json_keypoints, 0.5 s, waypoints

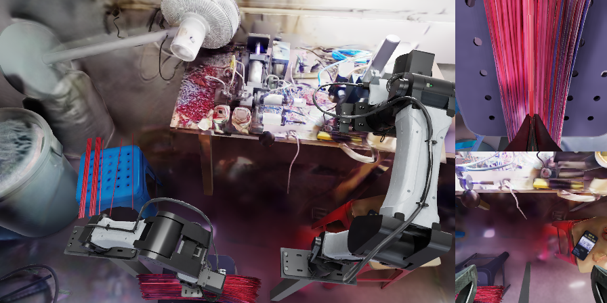R 276 -348 308, 46 1 -89, 1 -100 -1, 98. L -50 54 -209, 0 4 -100, -100 -8 -1, 2. Camera -192 -46 838, 55 3 -83, 10 -99 3
{"right": {"points": [220.6, -349.9, 414.5, 275.2, -289.2, 308.6, 276.2, -407.3, 307.2]}, "left": {"points": [-50.8, 49.9, -89.4, -61.6, 53.5, -209.4, -39.4, 55.4, -209.3]}}

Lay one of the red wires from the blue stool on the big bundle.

{"right": {"points": [220.5, -349.9, 414.5, 275.1, -289.1, 308.6, 276.2, -407.3, 307.2]}, "left": {"points": [-52.0, 48.3, -122.7, -62.5, 48.8, -242.6, -42.5, 49.9, -242.7]}}
